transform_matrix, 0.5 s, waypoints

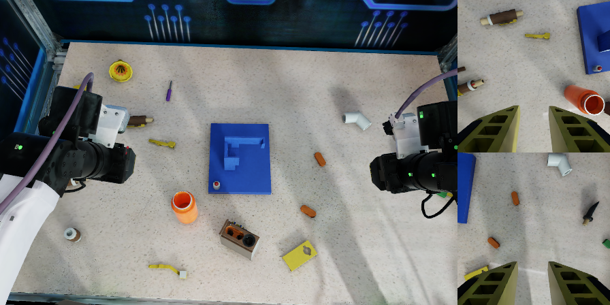R 300 -262 206, 40 7 -92, 20 -98 2, 27. L 299 253 205, 39 -9 -92, -15 -99 3, 26. Camera 34 34 826, 43 1 -90, 4 -100 1
right matrix: 0.896 0.201 0.397 0.300 0.191 -0.979 0.066 -0.262 0.402 0.016 -0.916 0.206; gripper: 0.027
left matrix: 0.909 -0.146 0.389 0.299 -0.121 -0.989 -0.088 0.253 0.398 0.033 -0.917 0.205; gripper: 0.026

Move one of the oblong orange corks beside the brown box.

right matrix: 0.956 0.206 0.207 0.251 0.202 -0.978 0.041 -0.266 0.211 0.002 -0.978 0.226
left matrix: 0.960 -0.195 0.201 0.252 -0.189 -0.981 -0.049 0.257 0.207 0.009 -0.978 0.226; gripper: 0.025
